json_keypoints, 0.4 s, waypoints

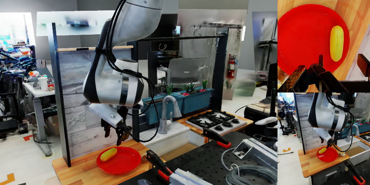R 605 143 98, 24 9 -97, 90 36 26, 62. Camera -82 456 517, 81 -52 -28, -54 -84 0
{"arm": {"points": [576.0, 132.5, 213.7, 568.1, 128.7, 87.1, 641.7, 158.0, 108.3]}}

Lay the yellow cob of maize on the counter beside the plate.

{"arm": {"points": [594.3, 139.9, 141.0, 586.3, 136.1, 14.5, 659.9, 165.9, 35.6]}}
